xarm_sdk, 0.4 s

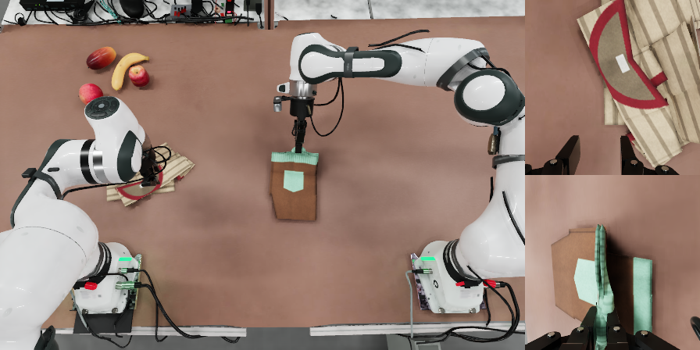R 368 -84 73, -71 5 -70, 70 -4 -71, 12. L 250 368 136, -5 3 -100, 99 14 -5, 39. Camera -94 19 1036, 36 2 -93, 0 -100 -2
right.set_servo_cartesian([367.6, -84.1, 73.1, -134.5, -0.4, 86.7])
right.set_gripper_position(113)
left.set_servo_cartesian([249.6, 367.6, 135.5, -177.4, -1.9, 97.9])
left.set_gripper_position(374)

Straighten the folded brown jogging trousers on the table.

right.set_servo_cartesian([367.7, -84.5, 73.0, -134.5, -0.1, 86.5])
right.set_gripper_position(318)
left.set_servo_cartesian([249.3, 367.6, 135.5, -177.4, -1.9, 97.9])
left.set_gripper_position(379)
